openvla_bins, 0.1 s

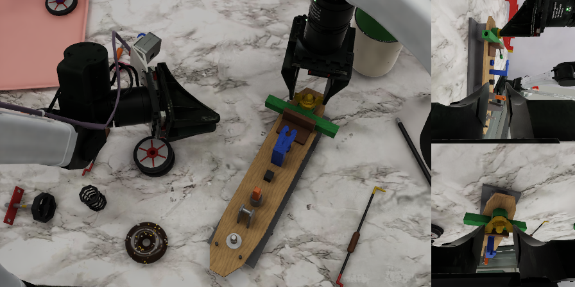R 155 -85 693, 5 41 91, 97 19 -14, 47. L -11 -42 664, 95 -15 27, 20 -38 -90, 25. Camera 697, -5 -41 -91

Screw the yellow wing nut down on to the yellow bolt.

128 128 128 128 128 128 103 128 128 128 128 128 128 72
